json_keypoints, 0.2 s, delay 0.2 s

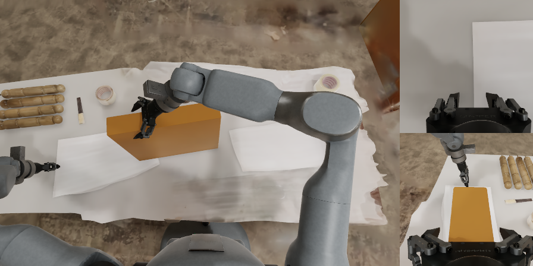R 440 253 363, -13 70 -70, 98 18 -1, 101. L 362 721 17, 24 3 -97, 12 -99 0, 47. Camera 140 3 1124, 34 2 -94, 1 -100 -2
{"right": {"points": [456.3, 168.4, 446.9, 381.1, 241.8, 363.3, 499.8, 263.4, 362.5]}, "left": {"points": [332.6, 717.2, 133.1, 365.7, 687.5, 16.7, 357.8, 753.9, 16.8]}}

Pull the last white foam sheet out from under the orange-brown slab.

{"right": {"points": [456.0, 171.5, 438.2, 380.6, 245.0, 354.4, 500.5, 266.6, 354.0]}, "left": {"points": [334.6, 716.0, 131.5, 367.8, 686.7, 15.2, 360.1, 752.4, 15.2]}}
